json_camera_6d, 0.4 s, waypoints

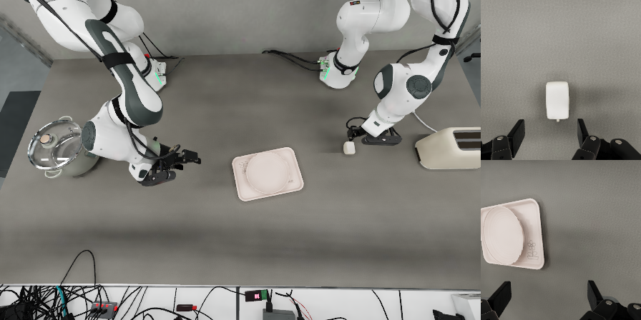R -188 18 775, 50 22 84, -86 26 45, 88. L 525 -94 900, 6 34 94, -100 -4 7, 65. Camera 937, -5 -34 -94
{"right": {"position": [-0.188, 0.018, 0.775], "rotation": [0.122, 0.939, -0.321, -0.856, 0.264, 0.446], "gripper": 0.088}, "left": {"position": [0.525, -0.094, 0.900], "rotation": [-0.060, 0.941, -0.333, -0.997, -0.037, 0.074], "gripper": 0.065}}

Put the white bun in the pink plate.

{"right": {"position": [-0.191, 0.019, 0.775], "rotation": [0.124, 0.941, -0.315, -0.864, 0.258, 0.432], "gripper": 0.089}, "left": {"position": [0.522, -0.061, 0.948], "rotation": [-0.060, 0.940, -0.335, -0.997, -0.039, 0.067], "gripper": 0.064}}
